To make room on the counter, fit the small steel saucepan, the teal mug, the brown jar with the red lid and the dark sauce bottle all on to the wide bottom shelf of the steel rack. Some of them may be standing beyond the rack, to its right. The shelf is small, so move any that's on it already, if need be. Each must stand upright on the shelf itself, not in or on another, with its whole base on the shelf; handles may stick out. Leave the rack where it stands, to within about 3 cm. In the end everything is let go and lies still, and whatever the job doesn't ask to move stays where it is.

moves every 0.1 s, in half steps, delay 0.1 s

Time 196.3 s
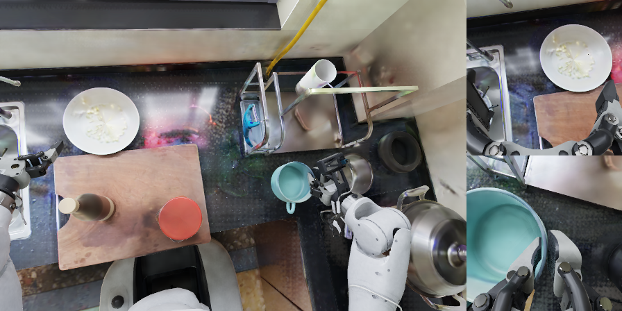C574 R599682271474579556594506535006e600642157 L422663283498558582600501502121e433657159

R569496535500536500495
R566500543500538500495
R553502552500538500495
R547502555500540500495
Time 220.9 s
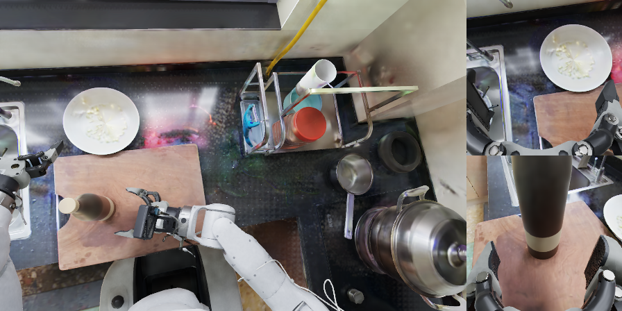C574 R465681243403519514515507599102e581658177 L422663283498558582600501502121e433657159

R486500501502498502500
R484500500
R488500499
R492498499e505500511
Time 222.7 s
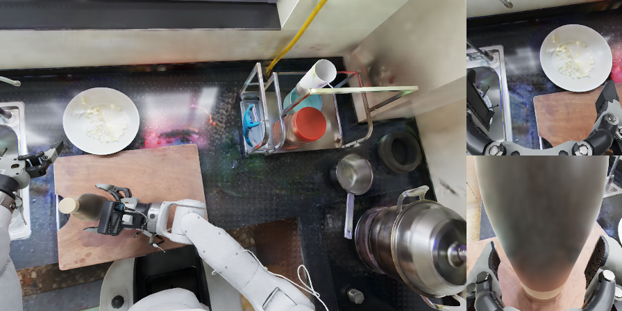C574 R446683246402518513514507599102e568662184 L422663283498558582600501502121e433657159

R498500500500500500460
R500502500500500498460
R500502500500500498460
R500500500500500500460
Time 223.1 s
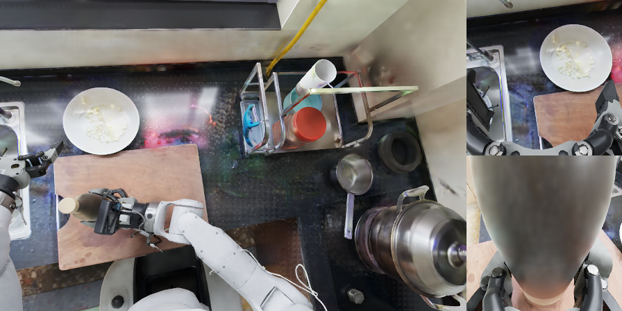C574 R445683246402518513514507599069e567662185 L422663283498558582600501502121e433657159

R500500500500500500460
R500500500500500500460
R500490500
R500480500
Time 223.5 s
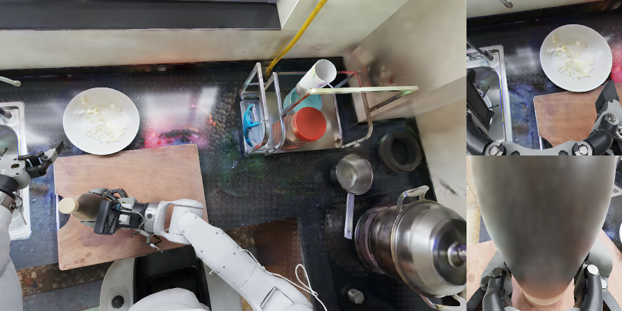C574 R445683246403519513514506599069e567662184 L422663283498558582600501502121e433657159

R500460500
R498442502
R496446504501500506490
R496464504501500506490
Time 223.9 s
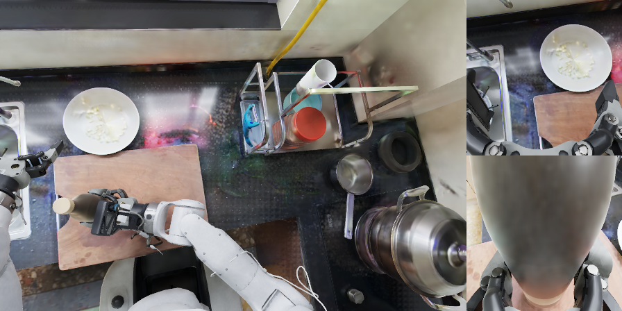C574 R446680245403521513515507599069e567662184 L422663283498558582600501502121e433657159

R498480502501500506490
R496478502501500506490
R496480502501500506490
R496482502
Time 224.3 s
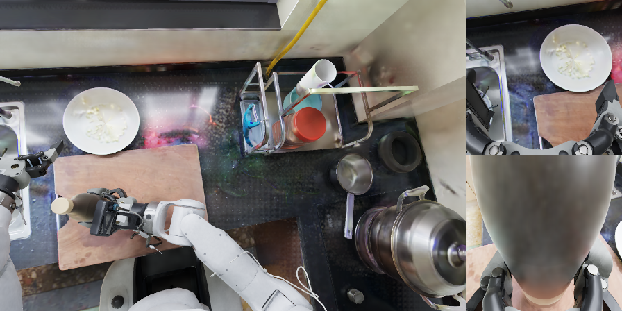C574 R446679246403521513515506599069e567662184 L422663283498558582600501502121e433657159

R498482502
R498488502
R498492502
hold
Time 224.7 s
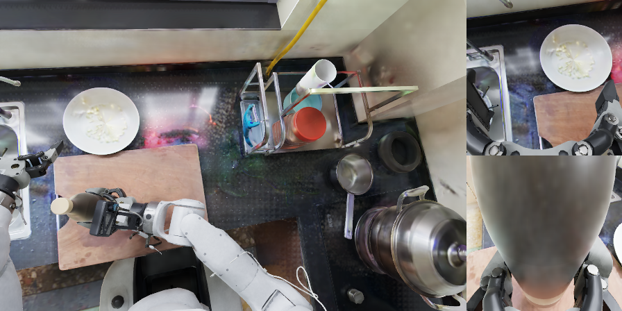C574 R445677246403519513515506599069e567662183 L422663283498558582600501502121e433657159

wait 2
R520490504500504500490
R540482506500508500490
R561486512500514500490
R571496511498516498490
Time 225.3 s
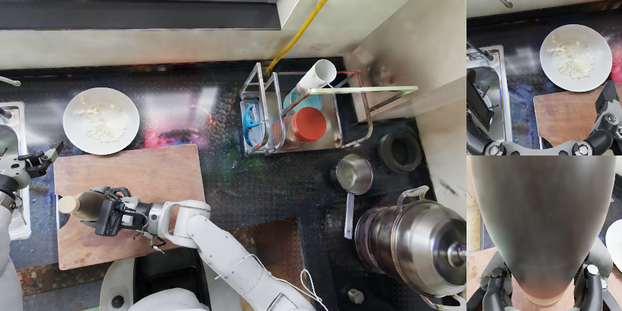C574 R450673247403517517518506598069e570661181 L422663283498558582600501502121e433657159

R577500512498516498490
R577502510500516498490
R577502510500518498490
R577504510500518498490
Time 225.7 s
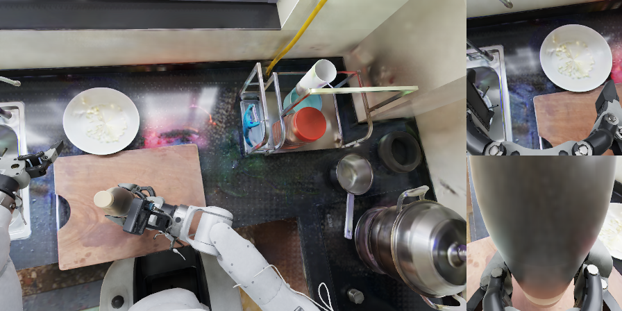C574 R466672251406518530531506595069e580658173 L422663283498558582600501502121e433657159

R577502510500516498490
R575504510498516498490
R575504510498516498490
R577504510500516498490
